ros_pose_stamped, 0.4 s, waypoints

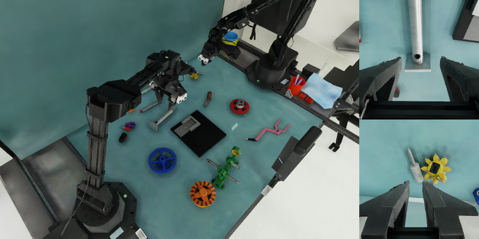R 231 -253 82, 25 15 -96, -29 95 7, 13. L 154 61 102, -1 23 -97, -99 -10 -1, 43. Camera -332 450 824, 43 -42 -80, -69 -72 0
right_pose: {position: {x: 0.2311, y: -0.2529, z: 0.0819}, orientation: {x: -0.139, y: 0.979, z: 0.056, w: 0.135}}
right_gripper: {position: 0.0127}
left_pose: {position: {x: 0.1542, y: 0.0610, z: 0.1017}, orientation: {x: -0.738, y: 0.665, z: 0.084, w: 0.082}}
left_gripper: {position: 0.0427}

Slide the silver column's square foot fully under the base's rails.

right_pose: {position: {x: 0.2272, y: -0.2563, z: 0.0711}, orientation: {x: -0.231, y: 0.964, z: 0.031, w: 0.125}}
right_gripper: {position: 0.0116}
left_pose: {position: {x: 0.1563, y: 0.0761, z: 0.0735}, orientation: {x: -0.748, y: 0.650, z: 0.101, w: 0.088}}
left_gripper: {position: 0.0424}
